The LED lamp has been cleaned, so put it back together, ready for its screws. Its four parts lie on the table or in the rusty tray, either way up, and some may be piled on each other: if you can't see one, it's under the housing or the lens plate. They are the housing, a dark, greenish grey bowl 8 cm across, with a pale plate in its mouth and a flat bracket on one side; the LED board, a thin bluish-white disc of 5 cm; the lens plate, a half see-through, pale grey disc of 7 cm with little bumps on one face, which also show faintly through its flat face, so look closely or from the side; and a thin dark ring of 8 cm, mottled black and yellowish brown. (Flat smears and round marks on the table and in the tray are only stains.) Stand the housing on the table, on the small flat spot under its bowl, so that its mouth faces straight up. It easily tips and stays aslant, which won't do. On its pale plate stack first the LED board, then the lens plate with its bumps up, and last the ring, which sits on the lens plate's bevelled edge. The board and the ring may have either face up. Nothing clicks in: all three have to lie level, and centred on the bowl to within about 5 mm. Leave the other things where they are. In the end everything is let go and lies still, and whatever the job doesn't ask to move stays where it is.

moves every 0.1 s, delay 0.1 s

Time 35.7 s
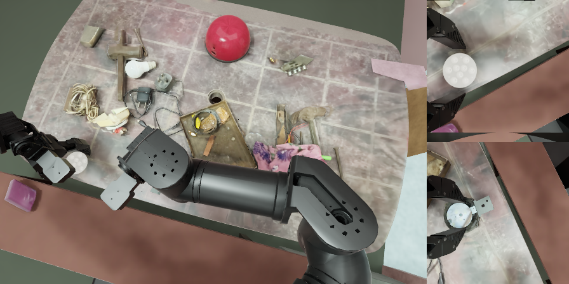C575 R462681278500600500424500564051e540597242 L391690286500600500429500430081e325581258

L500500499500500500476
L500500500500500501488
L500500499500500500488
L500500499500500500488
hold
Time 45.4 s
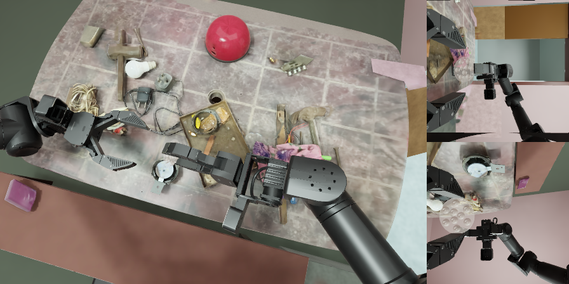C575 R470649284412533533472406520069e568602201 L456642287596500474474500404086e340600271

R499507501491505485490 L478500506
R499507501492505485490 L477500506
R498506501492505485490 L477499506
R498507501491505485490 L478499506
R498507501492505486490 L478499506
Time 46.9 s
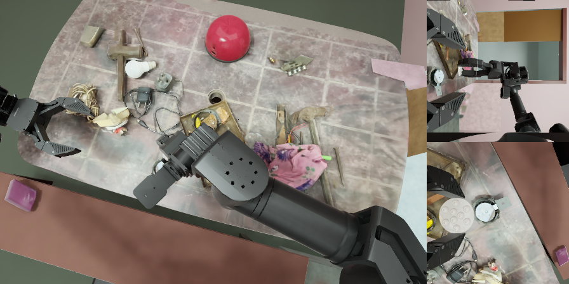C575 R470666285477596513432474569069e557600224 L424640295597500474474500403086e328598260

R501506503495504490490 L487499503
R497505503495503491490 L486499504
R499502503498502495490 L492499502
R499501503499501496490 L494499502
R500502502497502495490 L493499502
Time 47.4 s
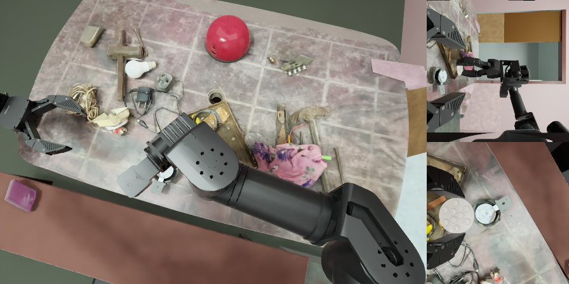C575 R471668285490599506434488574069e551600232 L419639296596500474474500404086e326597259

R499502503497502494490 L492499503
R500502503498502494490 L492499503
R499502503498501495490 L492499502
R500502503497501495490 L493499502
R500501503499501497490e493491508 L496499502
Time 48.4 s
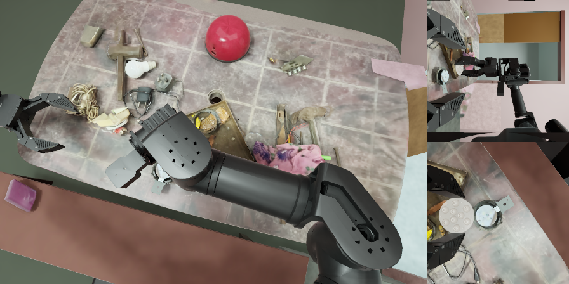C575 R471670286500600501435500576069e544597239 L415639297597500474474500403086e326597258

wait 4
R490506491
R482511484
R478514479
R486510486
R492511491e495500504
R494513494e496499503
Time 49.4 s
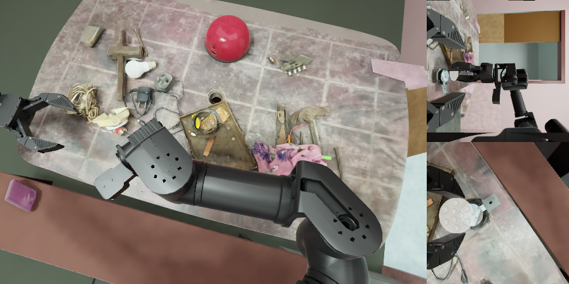C575 R464675281500600501436499577069e541599241 L415639297597500474474500403086e326597258

R496513494
R496510495
R497509496
R497509496
R498509497
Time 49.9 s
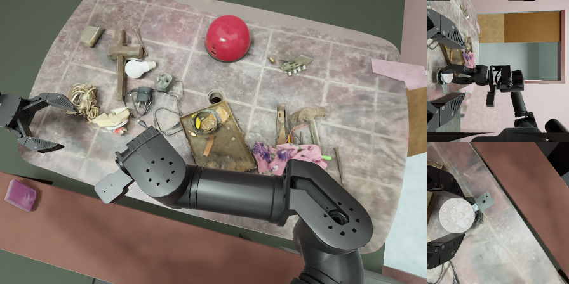C575 R462680279500600501436499576069e540600241 L415639297597500474474500403086e326597258

R498508496
R497508497
R498506497
R499503498
R500502499
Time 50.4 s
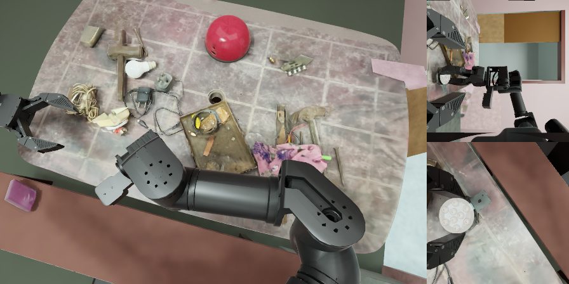C575 R461682278500600501436499576069e539602241 L415639297597500474474500403086e326597258

R500502499
R500502499
R500502499
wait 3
R500501499499500500519
R500501499499500500519
R500500498500500500515
R499499499500500500507
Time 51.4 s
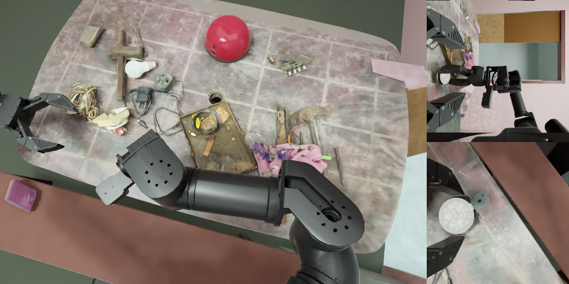C575 R461683278500600500436500577085e539602241 L415639297597500474474500403086e326597258

hold
hold
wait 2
R504480505501496500500
R508459509501493500500
R514462521504488500500
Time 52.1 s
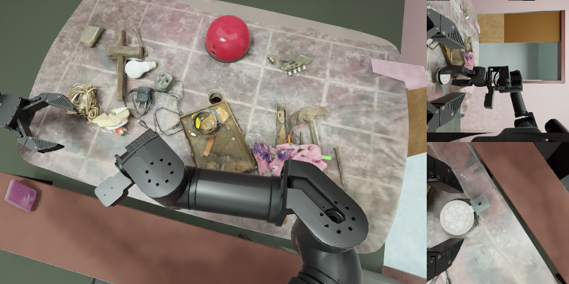C575 R463676278501600499432501573087e540599241 L415639297597500474474500403086e326597258

R517478527505483499500
R522492527504483498500
R523496527504483498500
R523499527504483499500
R522499527504484499500
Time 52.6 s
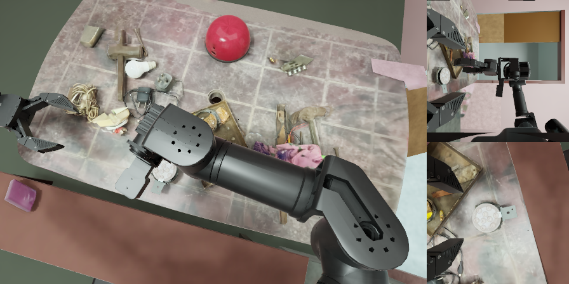C575 R471670290500600507411497546087e545591240 L415639297597500474474500403086e326597258

R522499527504484498500
R522498527504483498500
R521498527504482498500
R521499526503483498500
R519499524503485499500
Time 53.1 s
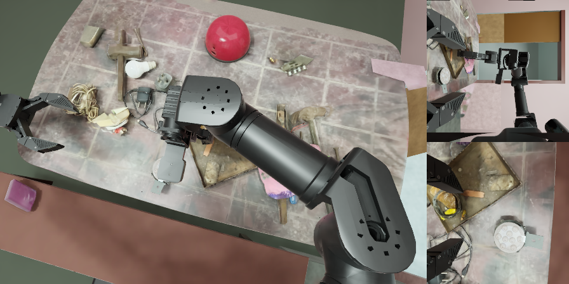C575 R482670302500599512401498515087e543588241 L415639297597500474474500403086e326597258

R516498521503487499500
R513498517502489499500
R507498510502494499500
R506499508502496499505
R505499508501494500505
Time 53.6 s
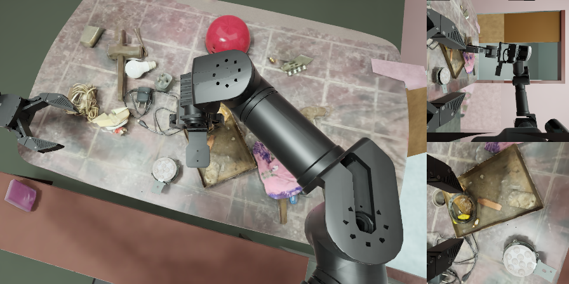C575 R487670309499599516400499498088e540586244 L415639297597500474474500403086e326597258

R507498509501495499500
R506498509501496499500
R504498507501496500500
R504498508502496500500
R505497508502495500500
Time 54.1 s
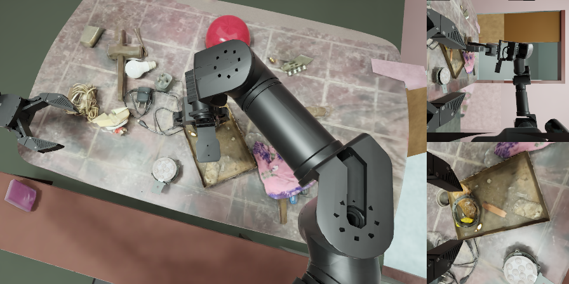C575 R490671312498599517401500489092e537585246 L415639297597500474474500403086e326597258

R503497505501497500500
R501497503
R499498502
R499499501
R500499501
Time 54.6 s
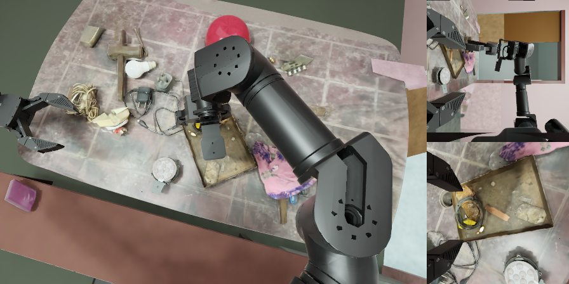C575 R491670313498598517401500487092e536585246 L415639297597500474474500403086e326597258

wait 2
R500512503500499500500
R500524505
R499528502499499500500
R499517500
R499514500
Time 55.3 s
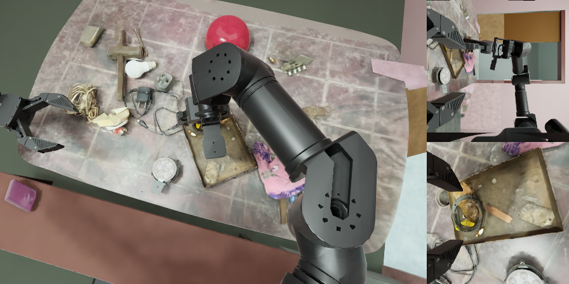C575 R491678315497598518401500485092e534588247 L415639297597500474474500403086e326597258

R500515501
R500517500
R500514500
R499511500
R500510500
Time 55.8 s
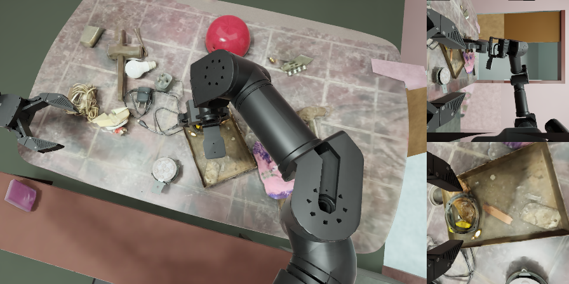C575 R490683316497598518401500485092e532590248 L415639297597500474474500403086e326597258

R500510500
R500510500
R500510500
R500507500
R500504499
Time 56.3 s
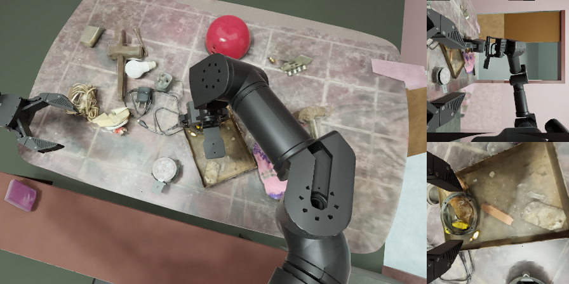C575 R491686317497598518401500485092e531592249 L415639297597500474474500403086e326597258

R500502499500499500474
R500502499500499500474
R500502498499500500479
R500502498499500500489
R501502499500500499488
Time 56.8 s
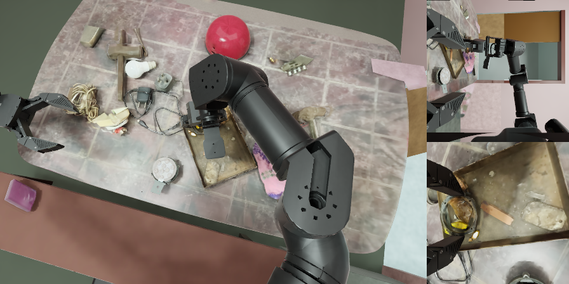C575 R490687317497598518401500485078e530592249 L415639297597500474474500403086e326597258

R501501499500500499488
hold
hold
hold
hold
R499477499500501500490
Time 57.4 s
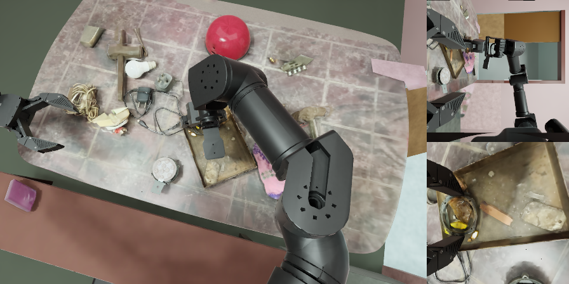C575 R490687316498598517401500484078e532591248 L415639297597500474474500403086e326597258

R498453497500502500490
R490450493501509501490
R484461485500516501490
R481481476498517501490
R480490476499517500490
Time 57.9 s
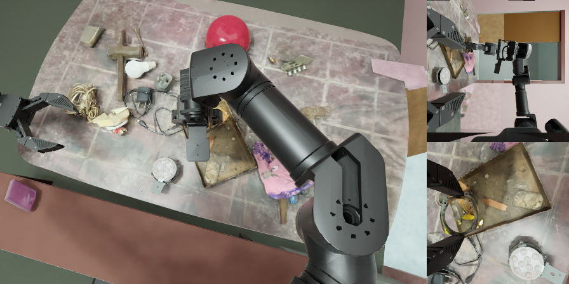C575 R485669310501599516400500506079e538587245 L415639297597500474474500403086e326597258

R479495474498518500490
R478496473498518501490e510513491
R480497476499516501490e507513493
R482498479499513502490
R486497483499510501490
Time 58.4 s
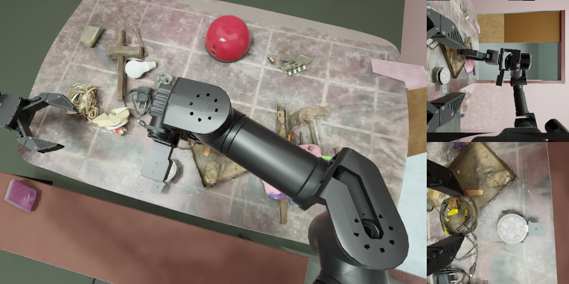C575 R476668299505599512407500537079e543590241 L415639297597500474474500403086e326597258

R492498491499505501490
R493498493499504501490
R493498493500506500490
R492498492500505500490e498494502
R492498493500504500490e498492503
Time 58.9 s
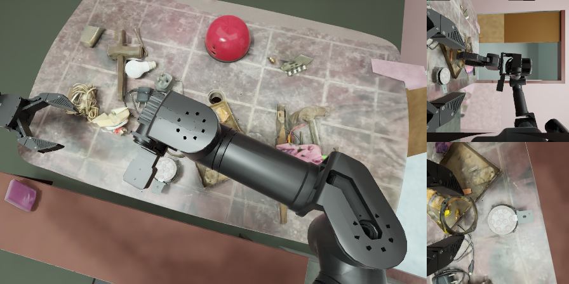C575 R473668294505599510412500547079e543591241 L415639297597500474474500403086e326597258

R495497495500504500490
R494497495500504500490
R494497494500504500490
R494498495
R496499497e499494502
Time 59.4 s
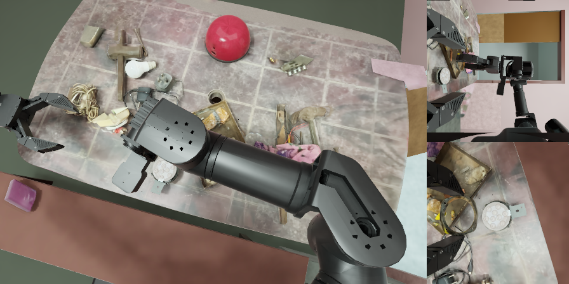C575 R471667291506599509415500553079e543590241 L415639297597500474474500403086e326597258

R498499500e499493501
R500497502
R499498501
R499498501
R499498501
R499498501
hold
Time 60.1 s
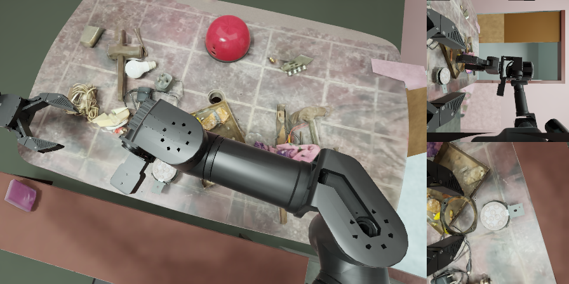C575 R470667291506599509415500553079e542589242 L415639297597500474474500403086e326597258

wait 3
R492505488
R486510477
R483514471
R489511480
R493513487
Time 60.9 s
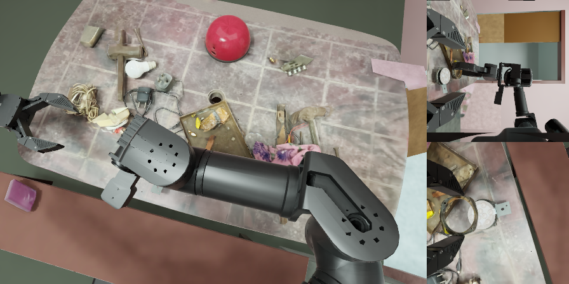C575 R464670283506599509415500553079e541591242 L415639297597500474474500403086e326597258

R496515491
R497516490
R497513493e497501502
R498511494e497500502
R499509495
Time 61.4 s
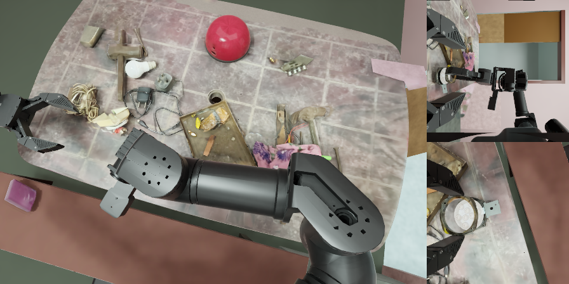C575 R462676280506599509415500553079e540593243 L415639297597500474474500403086e326597258

R499508496
R498508495
R498508495
R499507496
R500505497
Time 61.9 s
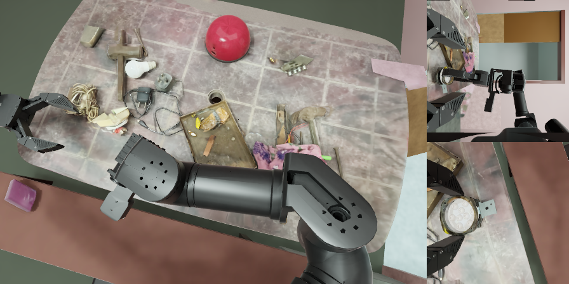C575 R462679279506599509415500553079e539594243 L415639297597500474474500403086e326597258

R500503498
R500502498
R500502498
R500502499
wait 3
R501500500500501500515
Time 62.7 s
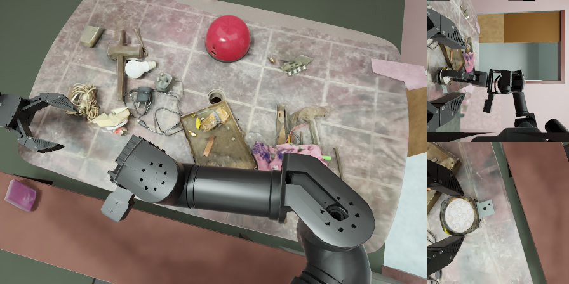C575 R462679279506599509415500553079e539594243 L415639297597500474474500403086e326597258

R501500500500501500515
R500500499500500500512
R500500500500500500505
hold
hold
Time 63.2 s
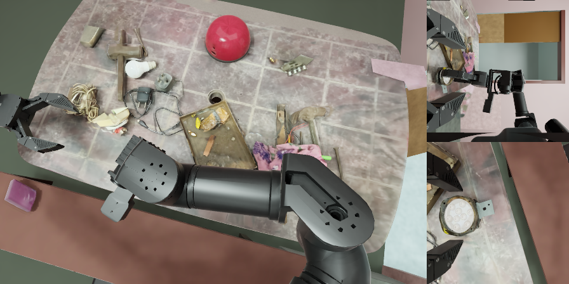C575 R462680279506599509415500553092e539593243 L415639297597500474474500403086e326597258

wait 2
R500481500
R500462500
R499450504
R500450504
R500470503
R499489503
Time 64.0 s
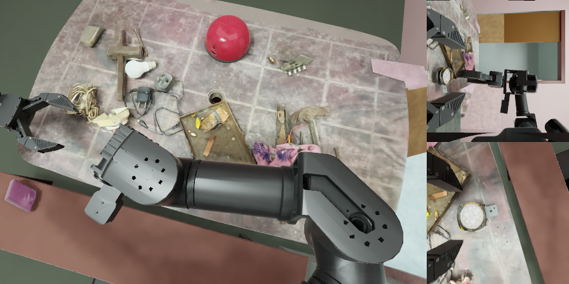C575 R462661279506599509415500553092e541587243 L415639297597500474474500403086e326597258

hold
hold
hold
hold
hold
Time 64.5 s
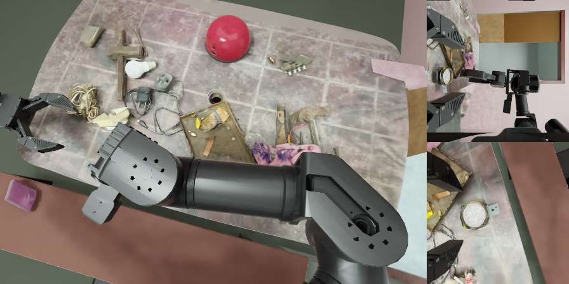C575 R462661279506599509416500554092e541587243 L415639297597500474474500403086e326597258

hold
hold
hold
hold
hold
